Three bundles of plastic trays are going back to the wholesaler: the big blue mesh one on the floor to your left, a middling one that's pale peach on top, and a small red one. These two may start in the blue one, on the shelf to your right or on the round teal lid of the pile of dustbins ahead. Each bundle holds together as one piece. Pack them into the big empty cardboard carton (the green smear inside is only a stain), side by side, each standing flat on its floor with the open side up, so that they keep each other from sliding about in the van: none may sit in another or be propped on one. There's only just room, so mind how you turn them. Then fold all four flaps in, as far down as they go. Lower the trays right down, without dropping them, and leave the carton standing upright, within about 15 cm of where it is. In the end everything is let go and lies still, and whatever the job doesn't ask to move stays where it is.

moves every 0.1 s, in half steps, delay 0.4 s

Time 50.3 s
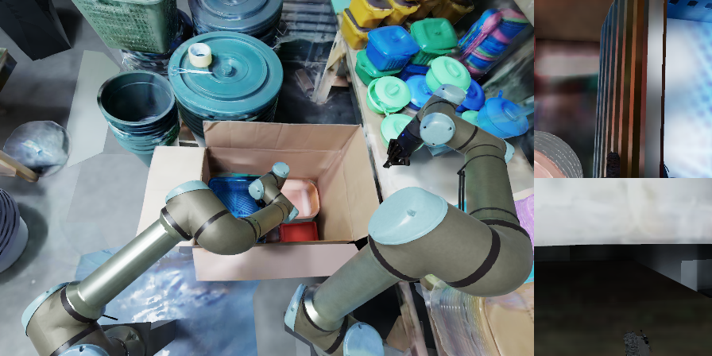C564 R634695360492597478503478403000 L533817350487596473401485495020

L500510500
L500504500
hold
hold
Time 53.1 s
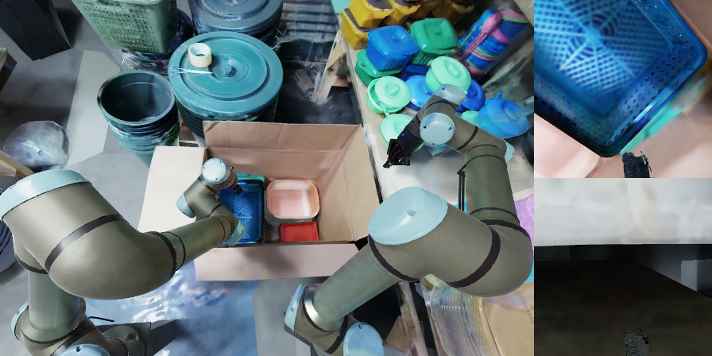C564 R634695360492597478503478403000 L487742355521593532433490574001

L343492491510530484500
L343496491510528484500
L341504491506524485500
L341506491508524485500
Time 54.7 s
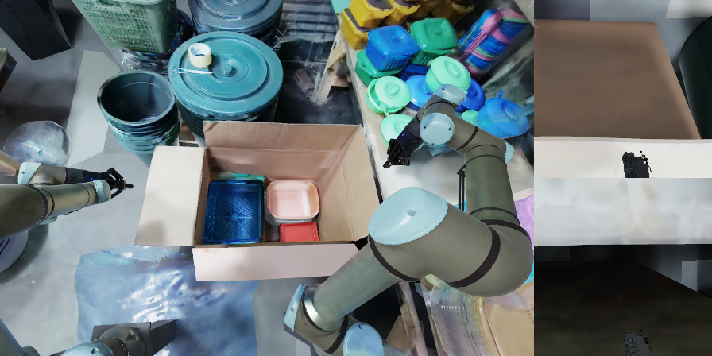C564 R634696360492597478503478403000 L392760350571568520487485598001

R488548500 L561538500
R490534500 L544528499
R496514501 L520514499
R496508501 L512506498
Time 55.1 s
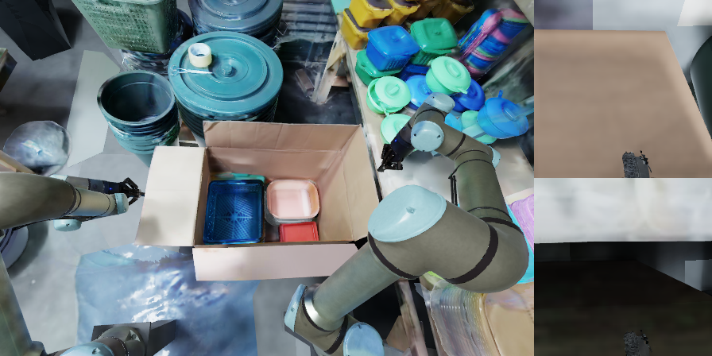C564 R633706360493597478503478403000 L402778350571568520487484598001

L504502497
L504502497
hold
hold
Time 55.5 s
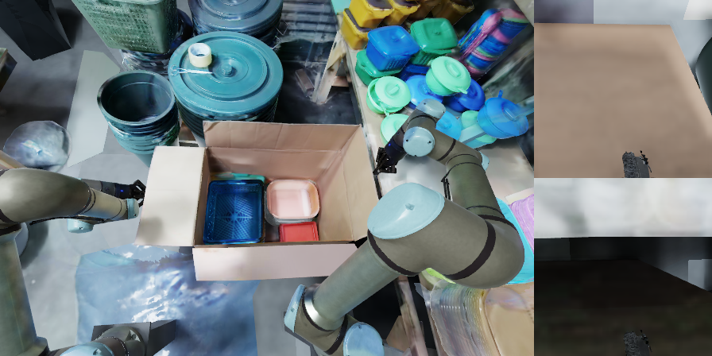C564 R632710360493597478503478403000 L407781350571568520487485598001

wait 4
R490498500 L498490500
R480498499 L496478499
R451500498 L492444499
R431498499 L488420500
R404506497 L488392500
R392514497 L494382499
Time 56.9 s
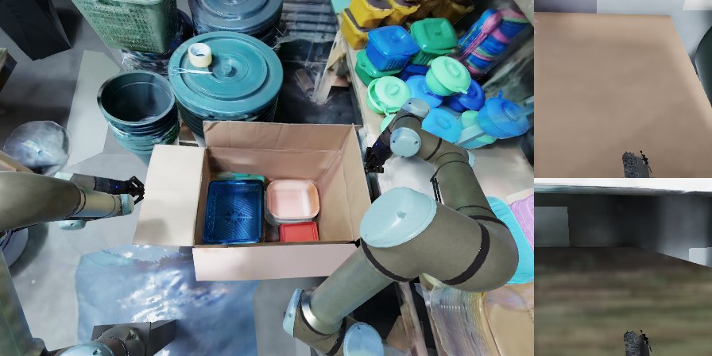C564 R615712360492597478503478403000 L407764349571568519488486598001

R417580497 L553386500
R422586496 L561390498
R430596495 L575402498
R437600496 L585410499
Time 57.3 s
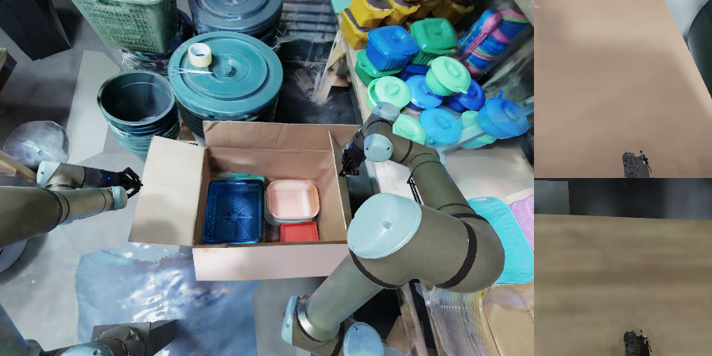C564 R596721359493597478503478402000 L411742348571568519487486598001

R453596495 L597424499
R463590496 L603430500
R479568497 L611444499
R485550496 L613454500
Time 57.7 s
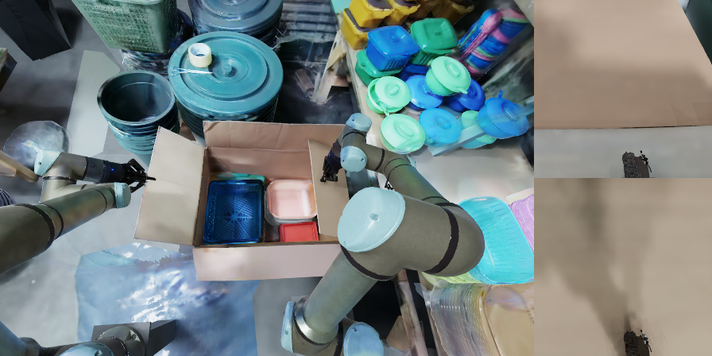C564 R584735359493597478503478402000 L422727348571568519487486598001

R494528499 L619470499
R496520499 L620482501
R498510498 L622498501
R500506498 L620508501
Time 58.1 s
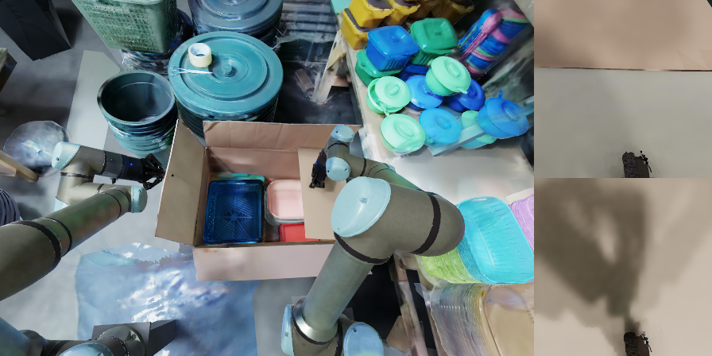C564 R578751359493597478503478403000 L443715348571568519487485598001

L619524499
L617532500
L612546502
L608554505
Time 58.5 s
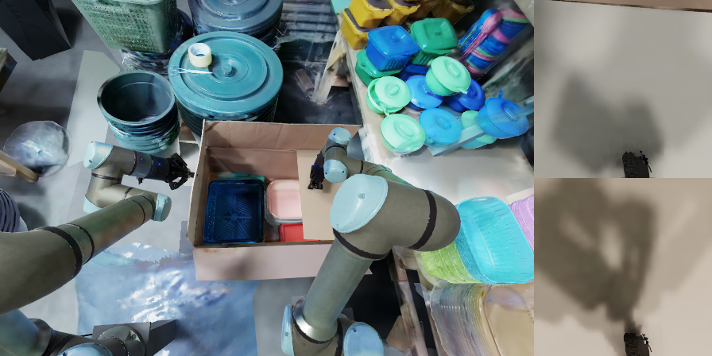C564 R578753359493597478503478403000 L465713348571568520487485598001

L598570505
L592578504
L578590504
L572596505
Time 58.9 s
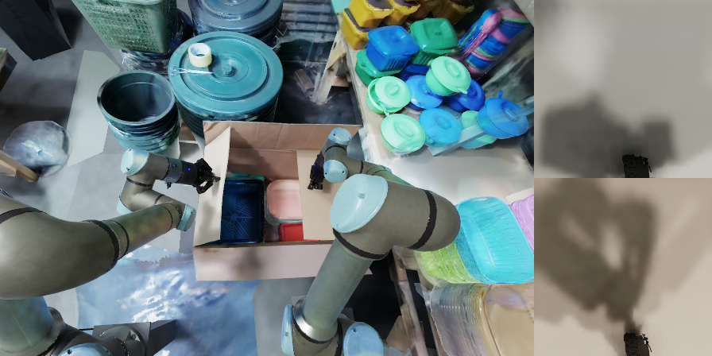C564 R578753358493597478503478403000 L485721348571568519487485598000

L554594506
L543590505
L523566504
L517546503
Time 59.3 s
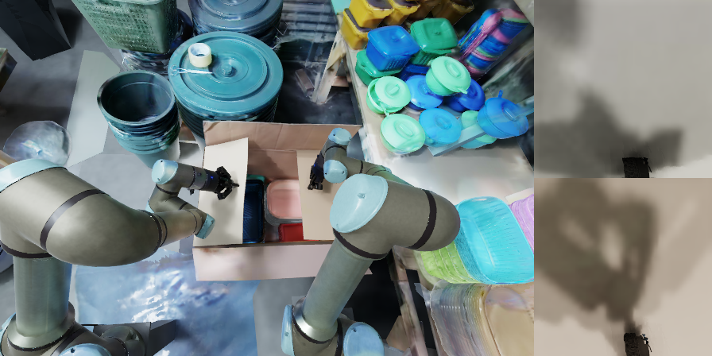C564 R578753358492597478503478403000 L500737348571568519487485598000

L506524501
L506518501
L502508502
hold
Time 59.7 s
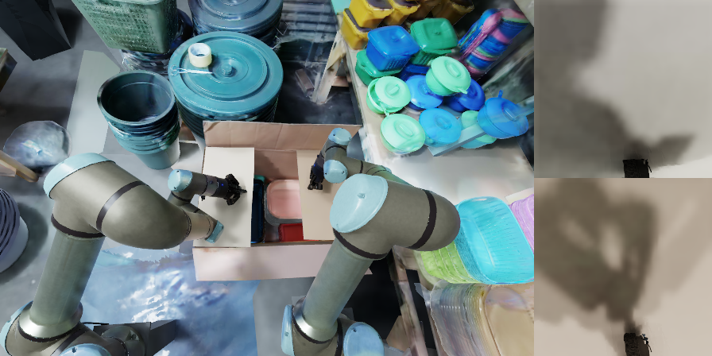C564 R578753358492597478503478403000 L506750349571568519487485598000

hold
hold
R500488500500498502500 L502486502
R498476500 L500474500
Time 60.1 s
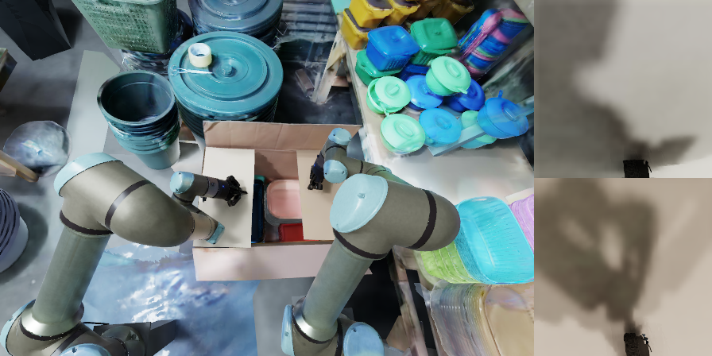C564 R578753358492597478503478403000 L506753349571568519487485598000

R497440507502494502500 L500444490502492500500
R498414512504490499500 L497424478502482498500
R494378527506470499500 L494428450499458496500
R490362538508452501500 L491446429499442494500
R484346555512432502500 L487468395497420492500
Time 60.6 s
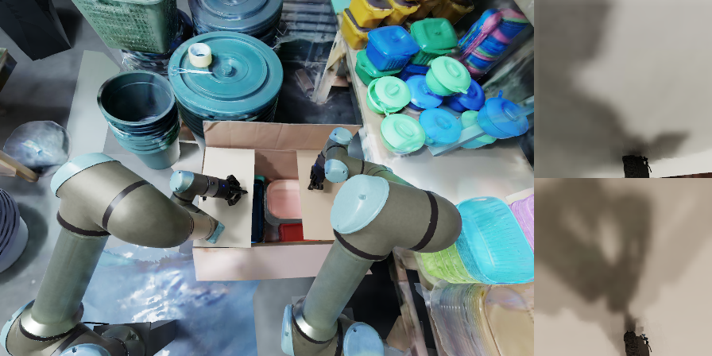C564 R578751358492597477504477403000 L506750349571568520487485598000

R483346559514424502500 L485474379498410490500
R480348568514418502500 L481482357498406490500
R479352572514416502500 L481484353500412490500
R486404551510446500500 L489488403501444494500
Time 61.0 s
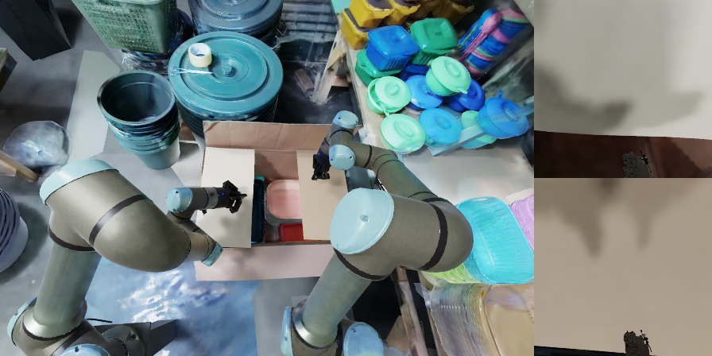C564 R576727363496598480529481406000 L505739337562566542455486588000

R480418566511442502500 L489492403501454494500
R487458545504466501500 L493496442499474496500
R474432579509440505500 L491496406499464496500
R485464543505468503500 L491496443499474496500
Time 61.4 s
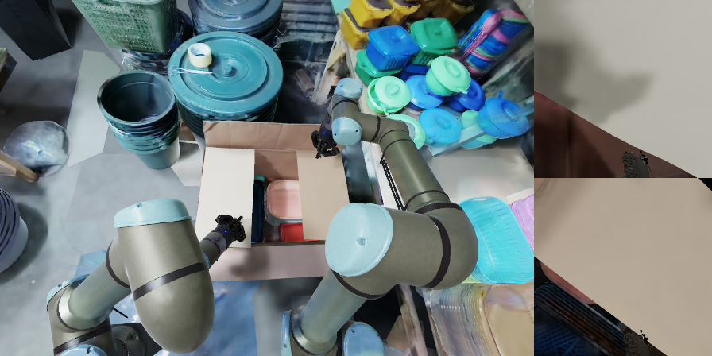C564 R573702375503599488571489430000 L502737312535564569415491552000

R472456590509444505500 L491494402501468496500
R482486553502470502500 L490496435502480498500
R469474598507446505500 L494498412501476496500
R480486554503470504500 L492500435502482498500
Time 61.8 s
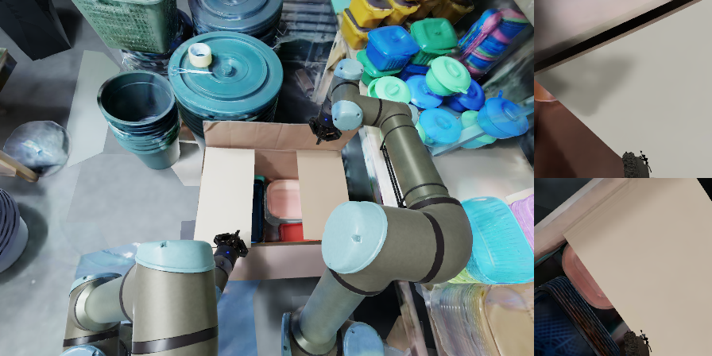C564 R570693387504600493588493454000 L500737298522564574406492534000

R468496594507452505500 L493500406501476496500
R482508550503476504500 L489498429502482498500
R470512590505460505500 L490500398501474496500
R482506550501478504500 L491500431502482498500
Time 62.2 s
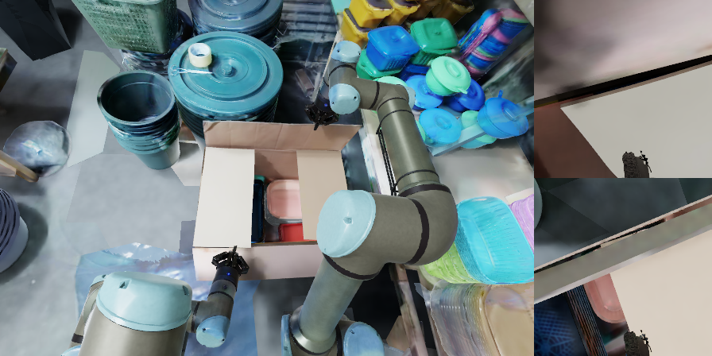C564 R566690400503600497597497478000 L498737284512563577402494520000

R481534560503472504500 L494504400501476496500
R484560539502480502500 L487508393501472496500
R486586539502484502500 L494530384501470494500
R491590520502492500500 L495550416499474496500
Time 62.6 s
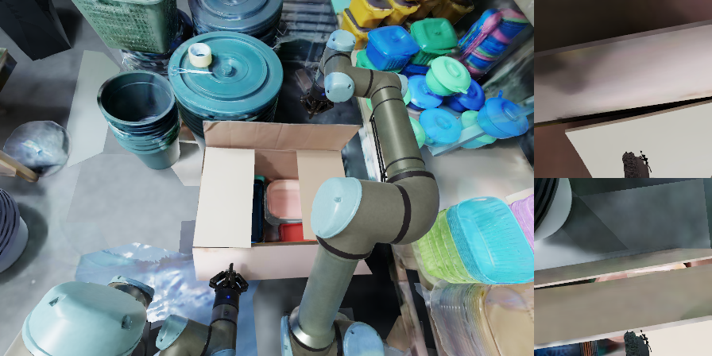C564 R563691410501600499600499494000 L496737271503562578401494509000

R496572503 L504588471500486498500
R498550500 L512610500500490500500
R498520500 L513618541
R498508500 L509608557
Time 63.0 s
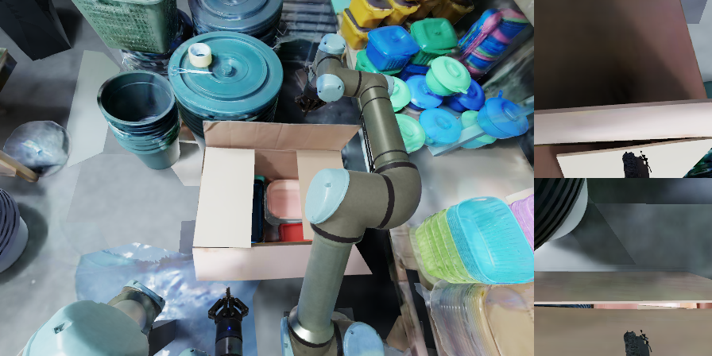C564 R560705418500600500600500506000 L494742251490561578401496490000

L502578577
L498556579
L498530563
L497522545
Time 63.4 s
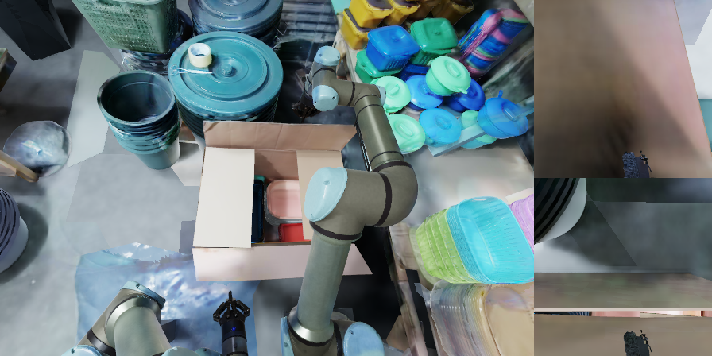C564 R560711418500600500600500507000 L497762255487561578401496486000

L499510520
L498504511
hold
hold
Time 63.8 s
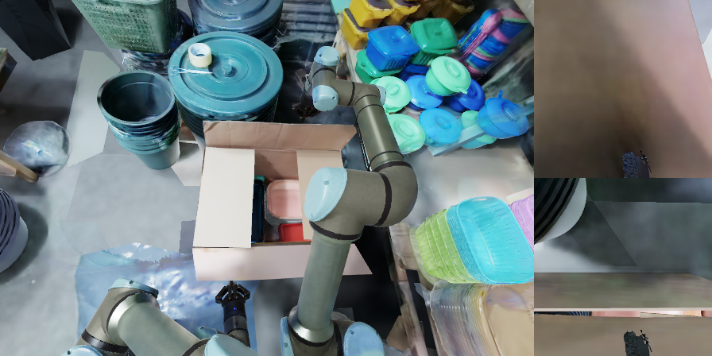C564 R560711418500600500600500507000 L497770266487561578401496486000

R500500488 L500490502
R500502476 L498478502
R503504441 L498450502
R508502420 L497428505
R509516393 L497404517
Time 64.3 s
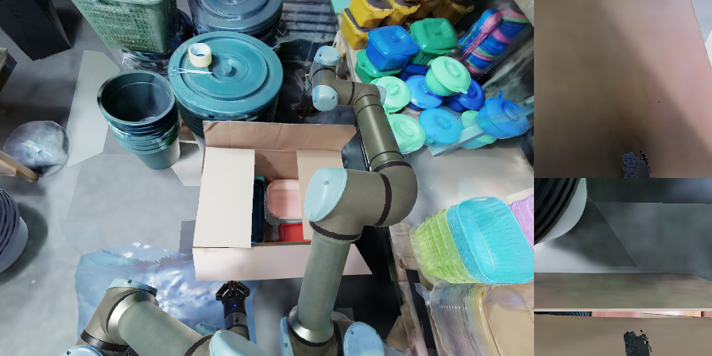C564 R560711418500600500600500507000 L496770267487561578401496486000

R510526387 L495396529
R510546385 L492396552
R509556391 L492404566
R509574401 L492422588
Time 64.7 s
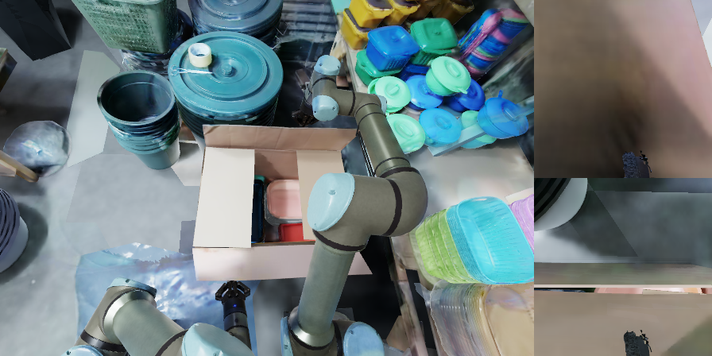C564 R561713405500600500600500507000 L496759268487561578401496486000

R508584408 L491434599
R508596422 L491460611
R507602430 L492476615
R506602446 L493500619
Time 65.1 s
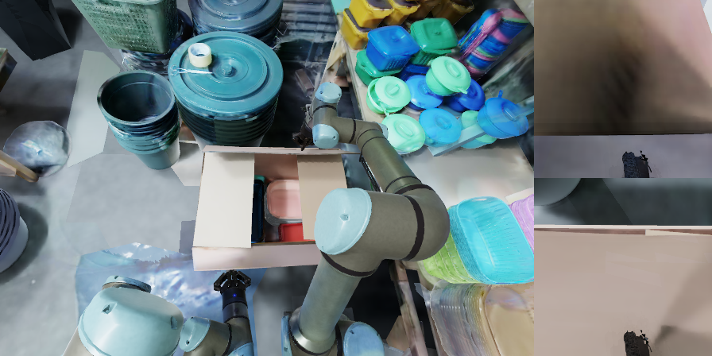C564 R562723385500600500600500507000 L495741278487562578401496486000

R505602455 L492514617
R504578471 L493538608
R503556481 L494552600
R502532489 L494558574
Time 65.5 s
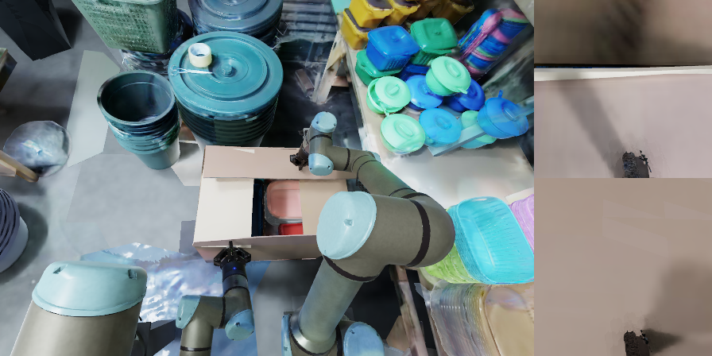C564 R563741372500600501600500507000 L494736298487562578401497486000

R501524492 L495554556
R501512494 L495538531
R502506498 L497526521
L497510509
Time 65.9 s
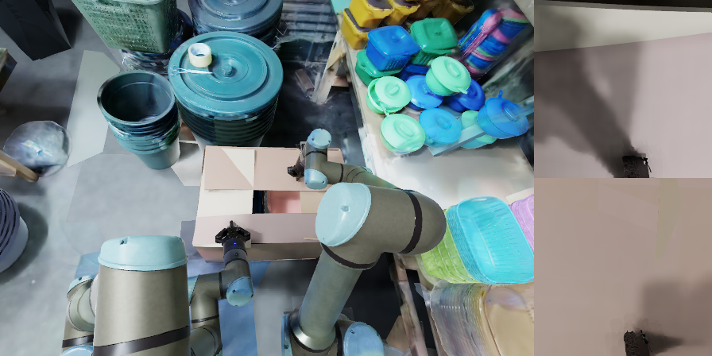C564 R563752369500600501600500507000 L493745316487561578401497486000

L499504504
L498500500
hold
hold
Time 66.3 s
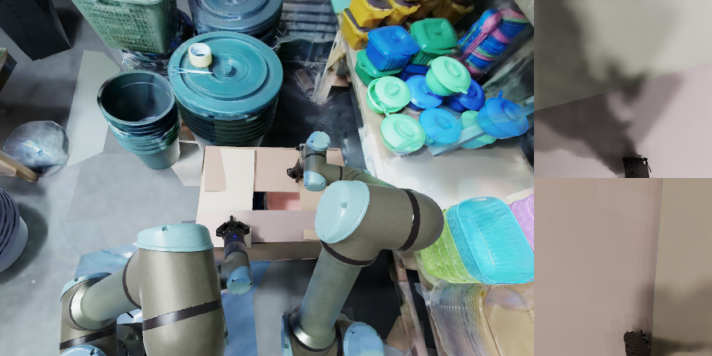C564 R563754368500600500600500507000 L493750320487561578401496486000

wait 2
R500486498 L498486502
R500474498 L498474502
R503436495 L495438497
R505410495 L494414491
R521374480502500502540 L484378474500500498540
R531362467502500502540 L477364457500502498540
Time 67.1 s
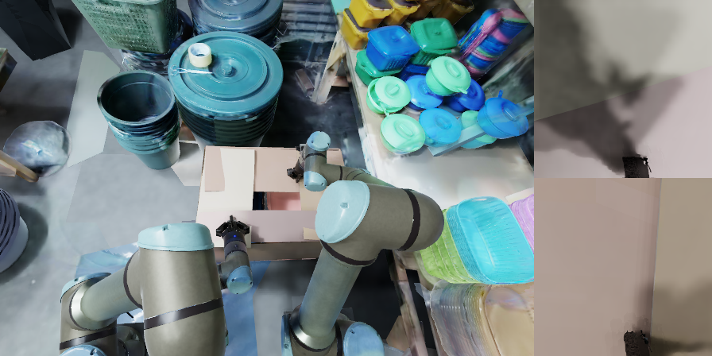C564 R563752368500600500600500507000 L493748321487561578401496486000

R536368460500502500540 L472370452500502498540
R531388463500500500540 L477390455502502498540
R523424476500500500540 L485426470502500500540
R516446485502500500540 L491450479502500500540
